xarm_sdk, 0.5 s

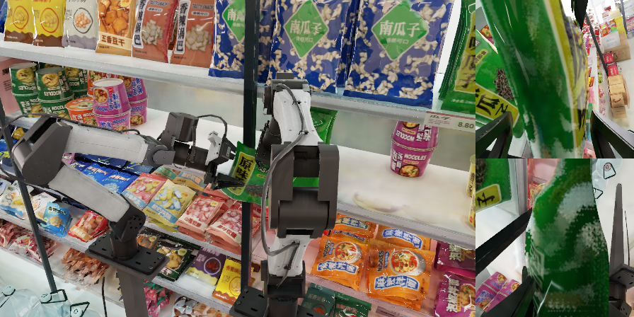R 210 -77 164, 34 36 -87, -89 -18 -42, 30. L 225 -7 121, 42 -86 -29, -82 -22 -53, 72. Camera -536 -372 605, 79 39 -47, 44 -90 0
right.set_servo_cartesian([210.2, -77.4, 163.8, -154.3, 15.2, -71.3])
right.set_gripper_position(256)
left.set_servo_cartesian([224.7, -7.1, 121.4, -118.5, -52.8, -130.9])
left.set_gripper_position(622)

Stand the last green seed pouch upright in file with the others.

right.set_servo_cartesian([209.8, -77.6, 163.9, -154.2, 15.2, -71.3])
right.set_gripper_position(0)
left.set_servo_cartesian([224.6, -7.4, 120.2, -118.9, -52.8, -130.6])
left.set_gripper_position(0)
